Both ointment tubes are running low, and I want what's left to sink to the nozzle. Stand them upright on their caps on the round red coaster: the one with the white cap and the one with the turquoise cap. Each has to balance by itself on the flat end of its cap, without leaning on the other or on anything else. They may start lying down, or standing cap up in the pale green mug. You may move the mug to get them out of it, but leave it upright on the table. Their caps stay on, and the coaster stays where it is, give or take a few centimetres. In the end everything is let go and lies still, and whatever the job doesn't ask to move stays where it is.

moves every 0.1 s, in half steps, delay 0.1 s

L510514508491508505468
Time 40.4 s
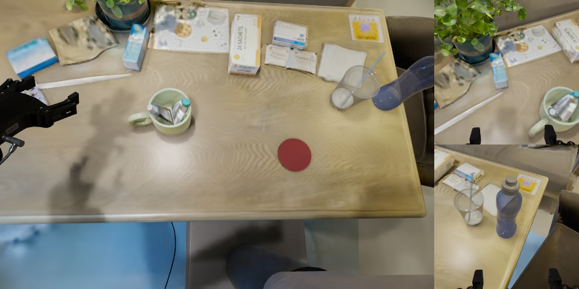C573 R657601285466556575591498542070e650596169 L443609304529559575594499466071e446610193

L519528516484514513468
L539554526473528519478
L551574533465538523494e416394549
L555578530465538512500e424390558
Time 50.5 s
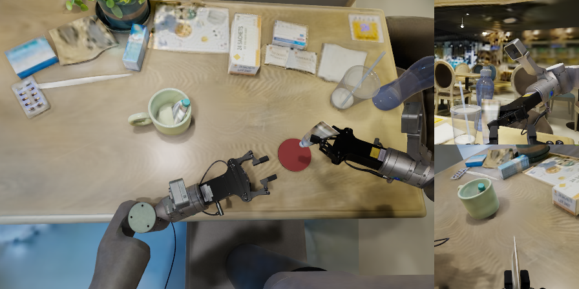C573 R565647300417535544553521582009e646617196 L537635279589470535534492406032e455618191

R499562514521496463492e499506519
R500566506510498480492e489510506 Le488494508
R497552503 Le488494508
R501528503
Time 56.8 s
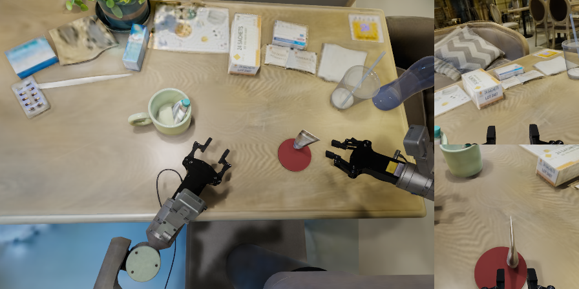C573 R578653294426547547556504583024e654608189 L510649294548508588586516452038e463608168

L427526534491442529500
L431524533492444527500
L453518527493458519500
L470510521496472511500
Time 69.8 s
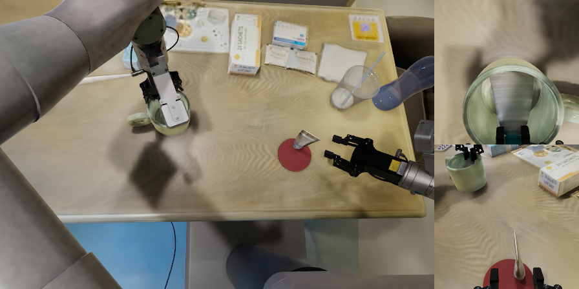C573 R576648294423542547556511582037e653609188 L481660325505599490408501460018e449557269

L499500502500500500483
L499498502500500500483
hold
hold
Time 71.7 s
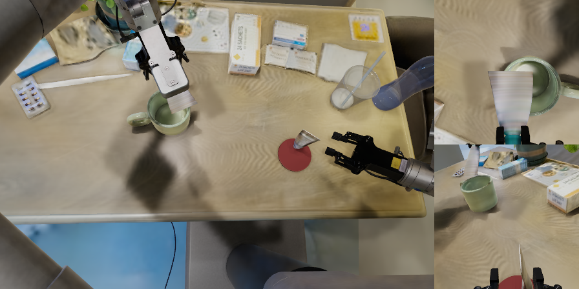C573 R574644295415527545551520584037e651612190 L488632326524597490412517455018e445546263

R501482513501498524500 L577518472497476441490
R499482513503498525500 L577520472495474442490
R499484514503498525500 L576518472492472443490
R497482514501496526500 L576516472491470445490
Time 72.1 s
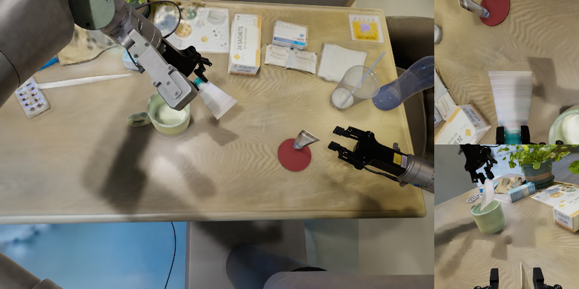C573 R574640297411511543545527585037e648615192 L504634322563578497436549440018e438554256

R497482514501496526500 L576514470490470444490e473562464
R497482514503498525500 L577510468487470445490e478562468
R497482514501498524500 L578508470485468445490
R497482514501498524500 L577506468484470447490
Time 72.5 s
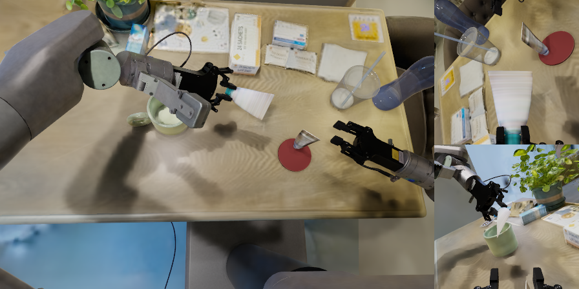C573 R573636299409494541537534587037e644619196 L520635318588547511475564427018e433565250

R497482514502498522500 L577504468483472446490
R497486512501498520500 L577498468479472444490
R498486510502500518500 L580498467478474446490
R498488510501500513500e506502517 L578496466479478449490
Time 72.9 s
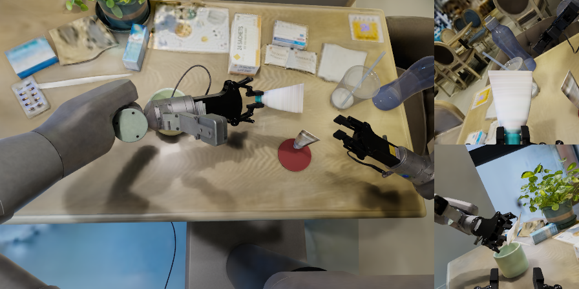C573 R573633301410480539529539587037e641621200 L535633315595512529517557419018e434575250

R497492507500498511500e512498518 L575494467479482449490e528582505
R500498504500498506500 L555496474483488461490e525572497
R500496504500500506500 L538500480487490473490
L518498492494494487490
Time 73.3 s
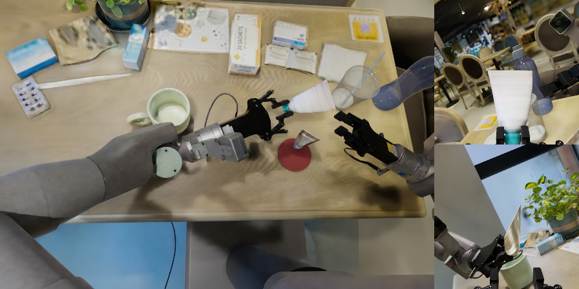C573 R573631302412473539526541587037e641622202 L548632310591487540542538418018e439588251

Re510496506 L509500493
Re510496506
R500504500
hold
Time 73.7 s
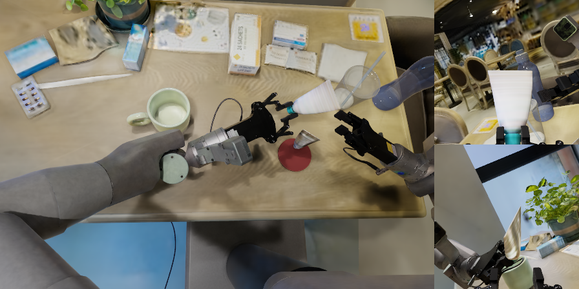C573 R573630302412472539525541587037e642622202 L549632309590485542545535418018e440590251

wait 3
R494498500496506500500
R487494499489512500500
R474486494480522501500
R468482494474532501500
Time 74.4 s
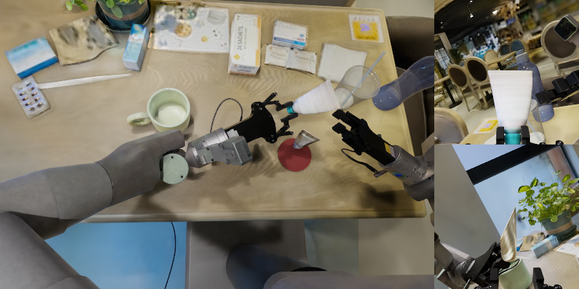C573 R571630304415475547532546583037e641621198 L549632309589484542545535418018e440590251

R460478487471534502500
R460478487469536503500
R449478510479524505500
R440478532490512505500
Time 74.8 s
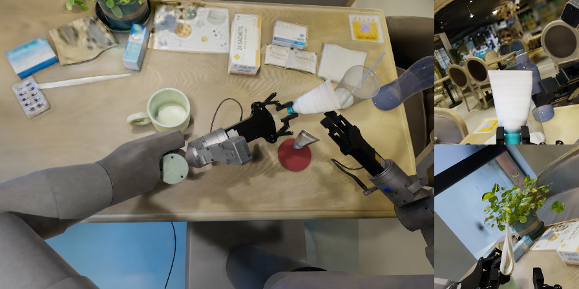C573 R564628304429488570550560562037e634619185 L549632309589484542545535418018e440590251

R453482542
R468480533
R485494518500500500463
R493496506500498500463
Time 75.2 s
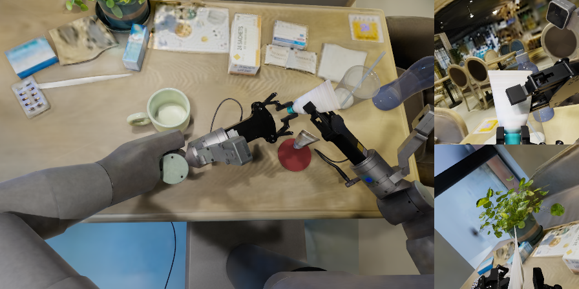C573 R556625310432489572552562558031e627622187 L549632309589484542545535418018e440590251

R500500500500500500475
R500500500500500500489
R500500500500500500489
R500500500500500500489
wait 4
L500500500500500500522
L500500500500500500522
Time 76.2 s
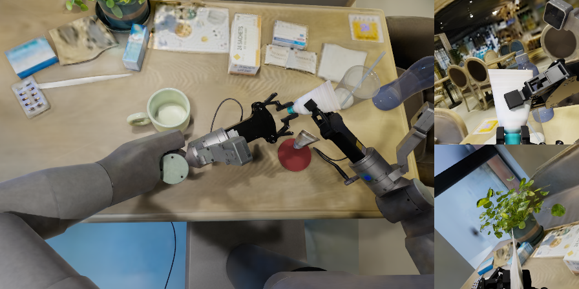C573 R555625311432489572552562559012e627623188 L549632309589484542545535418019e440590251

L500500500500500500518
hold
hold
hold
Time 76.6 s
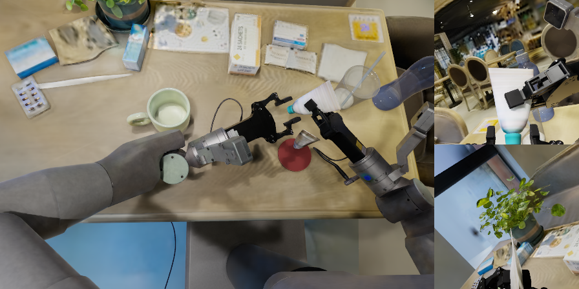C573 R555625311432489572552562559012e627623188 L549632309589484542545535418038e440590250

hold
L482502491
L463504484
L434512470
L417516459
R502510490502498490490 L428518465
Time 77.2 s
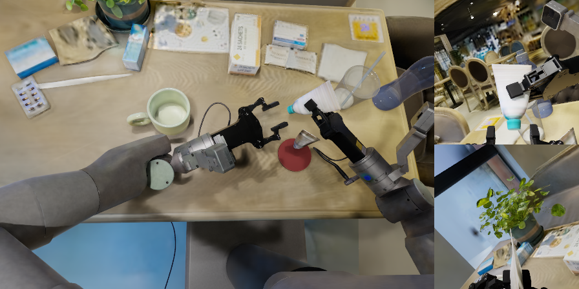C573 R555625311432489572552562559012e627622188 L540632305589484542545535418038e437588246

R505520483504496480490 L447514475e480498458
R511538466506494464490 L475506488e489506472
R513552456508494452490 L488504497
R516560448509492443490
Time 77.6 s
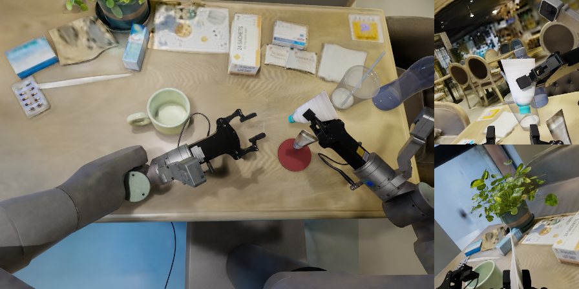C573 R557631306429500570561549562011e632620186 L532634301589485542545535418038e433587239

R515562446510492442490
R515562446510490442490
R515562446508490441490
R512572459506492457490
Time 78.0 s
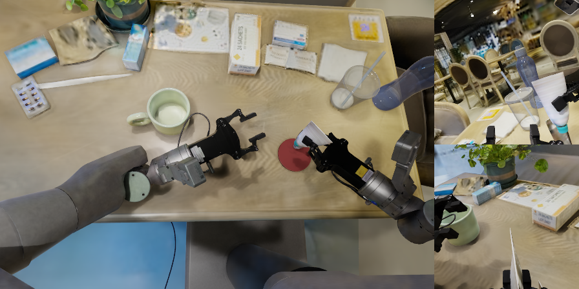C573 R560644297431525568572514568011e642614183 L532634301589484542545535418038e433587239

R505582470504494474490e500496494
R504578484499498487490e486506497
R500556494
R498528499
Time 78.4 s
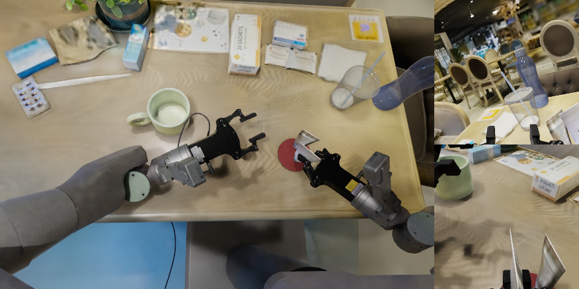C573 R562658292434536566571500570011e644612182 L532634301589484542545535418038e433587239

R500510500 Le500506494
Le500506494
hold
hold
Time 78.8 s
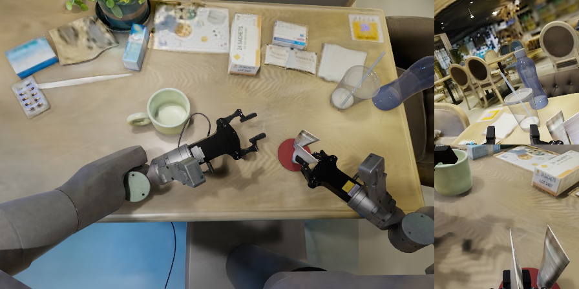C573 R562660292434536566571501570011e643613182 L532634301589484542545535417038e433588239

hold
hold
hold
hold
hold
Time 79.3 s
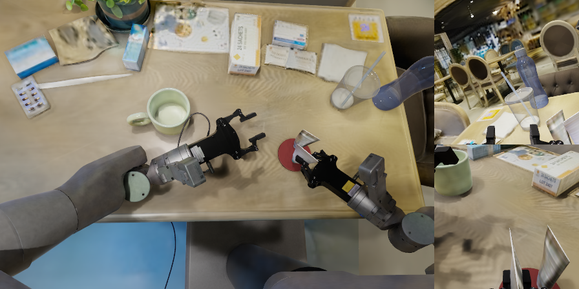C573 R562660292434536566571501570011e643613182 L532634301589484542545535418038e433588238

R498502499499500502490
R497504501497502503490
R497506501496504505490
R497506501496504505490
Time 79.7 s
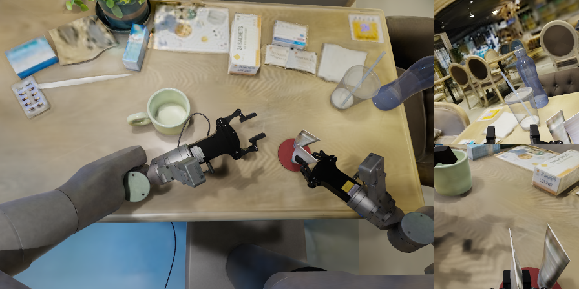C573 R562661292434536566571502570011e643613182 L532634301589484542545535418038e433588238

R498506499494502504490
R498504499
R498504499
R500506500
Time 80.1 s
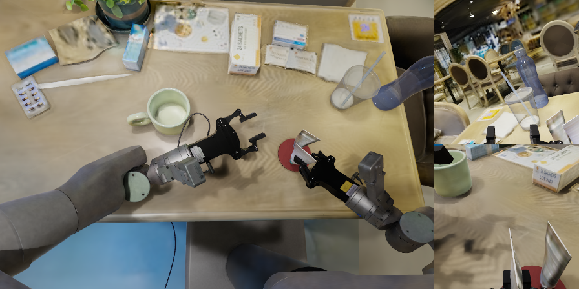C573 R561662292434536566572506569011e642613182 L532634301589484542545535418038e433588238

R500504500
R499504502
R497504501
R498504499
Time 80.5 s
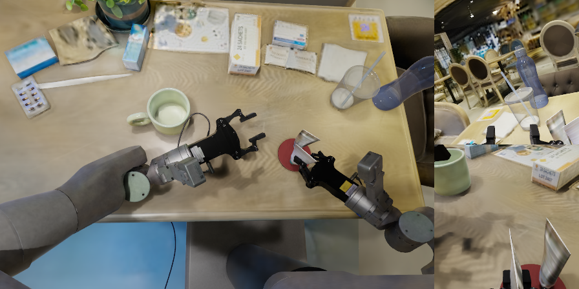C573 R561663292434536566572506569011e641613182 L532634301589484542545535418038e433588238

R498504499
R498506499
R498504499
R498504499
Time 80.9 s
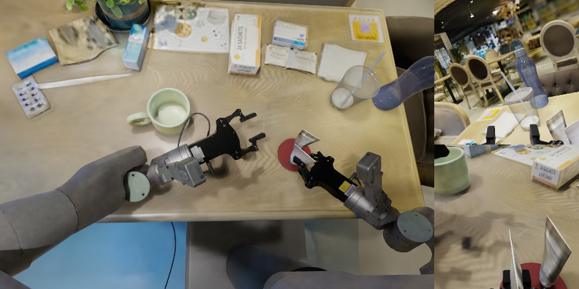C573 R561664292434536566572506569011e641614182 L532634301589484542545535418038e433588238

R498504499
R498504499
R498504499
R500500500
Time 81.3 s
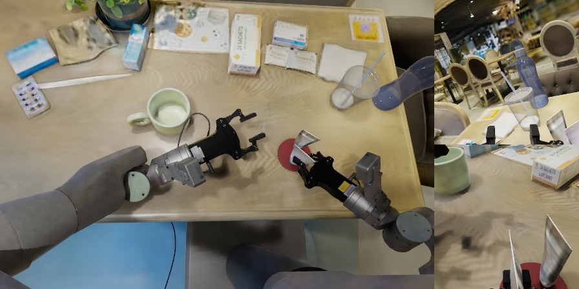C573 R561664292434536566572506569011e641614182 L532634301589484542545535418038e433588238

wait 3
R500500500500500500519
R500500500500500500519
R500500500500500500515
hold
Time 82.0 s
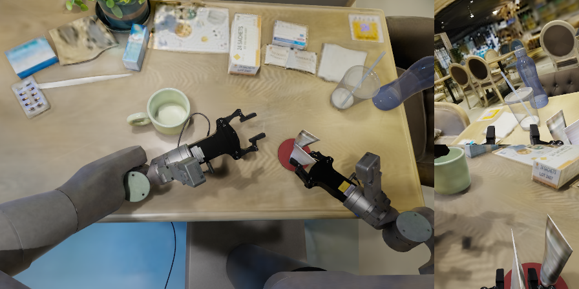C573 R561664292434536566572506569027e641614182 L532634301589484542545535418038e433588238

hold
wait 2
R513492488
R525486473
R542474454
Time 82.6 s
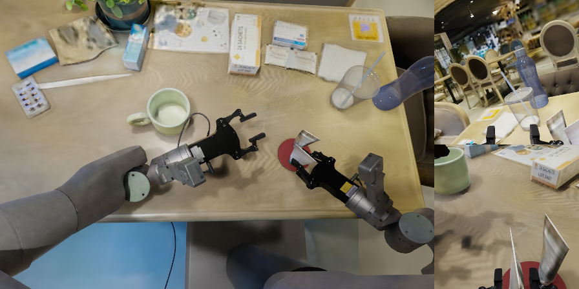C573 R563663291434536566572506569029e643612181 L532634301589484542545535418038e433588238

R553464441
R544468448
R529476460
R513486477
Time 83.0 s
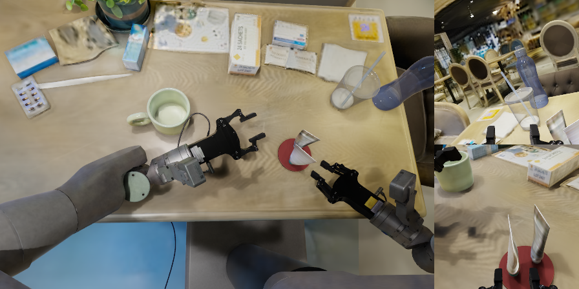C573 R572657282434535566572506569029e649602174 L532634301589484542545535418038e433588238

R504496491
hold
hold
hold
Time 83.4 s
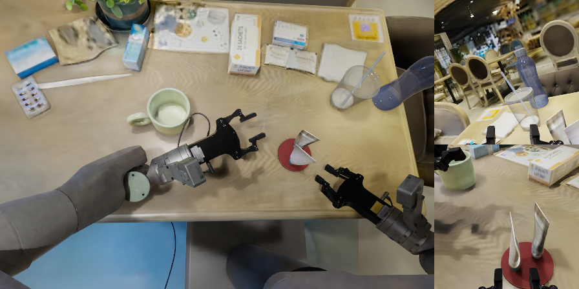C573 R573656280434536566572506569029e651599173 L532634301589484542545535418038e433588238

hold
hold
hold
hold
